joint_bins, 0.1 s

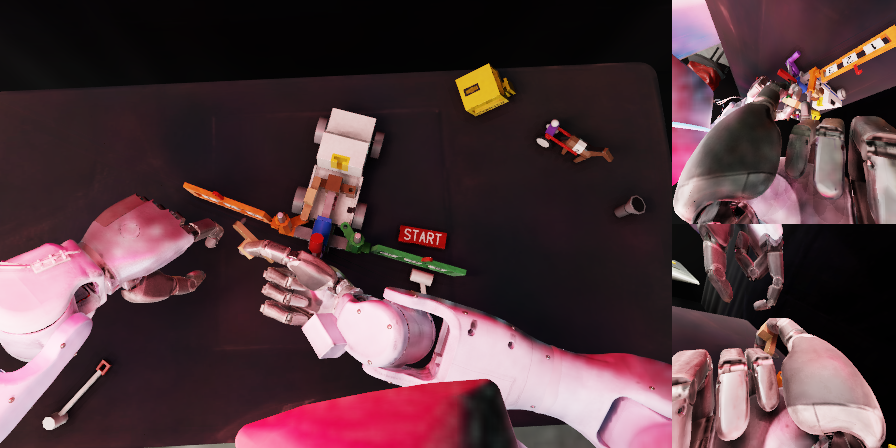R joints 36 -29 22 107 20 -33 3, 379 123 190, 45 82 36, 0 -40 92, 10, tips -47 -80 195, -45 -98 196, -28 -75 101, -8 -76 93, 11 -84 84. L joints 77 -80 6 118 -104 11 12, 368 179 208, -3 -28 -96, 89 -44 10, 31, tips -49 75 196, -47 115 195, -28 79 97, -7 80 91, 12 87 82. Camera 240 24 946, 20 -2 -98, -11 -99 0

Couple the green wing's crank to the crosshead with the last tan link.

128 128 130 129 128 127 129 0 128 128 128 128 128 128 128 128 128 128 128 128 128 128 128 126 127 127 128 129 122 127 87 128 128 128 128 128 128 128 128 128 128 128 128 128 128 128
